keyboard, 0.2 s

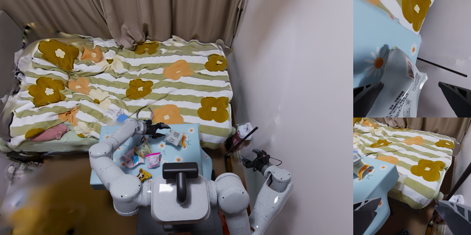R 432 1142 375, -33 58 74, 92 2 39, 79. L -47 1281 571, 86 49 13, 46 -86 21, 78. Camera 1383, 2 88 47, 100 -2 0

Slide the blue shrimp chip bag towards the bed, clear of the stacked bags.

L> a3 r12 s1
